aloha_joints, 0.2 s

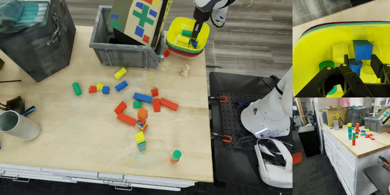R joints -26 3 -26 -134 12 130 -44, 317 -370 95, 4 15 -99, 31 94 15, 42. Camera 508 364 824, 4 -45 -89, -100 -8 0
[-0.461, 0.047, -0.455, -2.331, 0.204, 2.277, -0.767, 0.48]

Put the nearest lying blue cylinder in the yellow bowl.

[-0.456, 0.041, -0.458, -2.328, 0.200, 2.267, -0.762, 0.48]
